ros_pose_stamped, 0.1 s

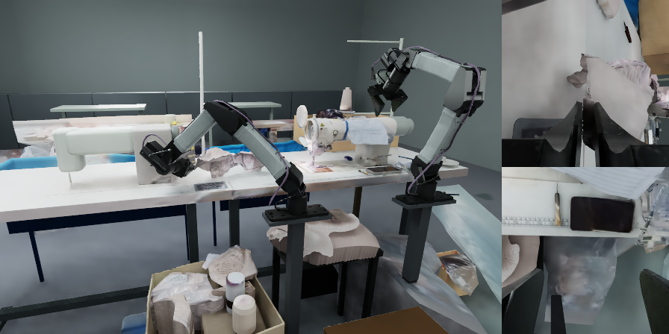R 277 -255 301, 67 -11 -73, 4 -98 19, 78. L 399 552 77, 89 -41 -20, 1 -43 91, 9. Camera -827 626 438, 92 -25 -29, -26 -97 0
right_pose: {position: {x: 0.2769, y: -0.2550, z: 0.3007}, orientation: {x: 0.930, y: 0.054, z: 0.355, w: 0.082}}
right_gripper: {position: 0.0780}
left_pose: {position: {x: 0.3993, y: 0.5525, z: 0.0770}, orientation: {x: 0.721, y: 0.284, z: 0.440, w: 0.455}}
left_gripper: {position: 0.0088}

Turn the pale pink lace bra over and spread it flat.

right_pose: {position: {x: 0.2696, y: -0.2657, z: 0.3009}, orientation: {x: 0.953, y: 0.055, z: 0.295, w: 0.041}}
right_gripper: {position: 0.0794}
left_pose: {position: {x: 0.3953, y: 0.5633, z: 0.0472}, orientation: {x: 0.705, y: 0.284, z: 0.412, w: 0.503}}
left_gripper: {position: 0.0000}
